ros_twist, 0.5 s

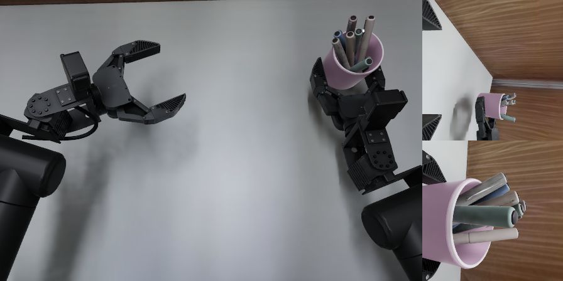R 589 -225 99, 96 9 -27, 9 -100 0, 86. L 538 101 171, 45 -85 -27, -89 -46 1, 108. Camera 305 6 719, 17 7 -98, 1 -100 -6

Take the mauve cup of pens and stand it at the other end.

right_twist: {linear: {x: -0.011, y: -0.144, z: -0.029}, angular: {x: -0.01, y: -0.01, z: -0.45}}
right_gripper: {position: 0.072}
left_twist: {linear: {x: 0.000, y: 0.000, z: 0.000}, angular: {x: 0.00, y: 0.00, z: 0.00}}
left_gripper: {position: 0.108}
